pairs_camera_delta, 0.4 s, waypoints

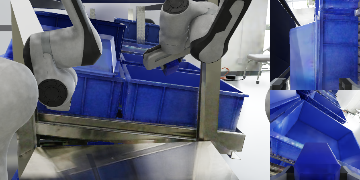R 126 -95 1085, 5 48 87, 91 -39 16, 48. L -217 -56 974, -10 -22 97, -15 97 21, 78. Camera 451, 0 -97 -24

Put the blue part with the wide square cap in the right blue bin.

R: position x=-9 y=-6 z=+76 rotation rx=+0.0 ry=+5.9 rz=+3.9 grip=-43 | L: position x=+0 y=+0 z=+0 grip=+1
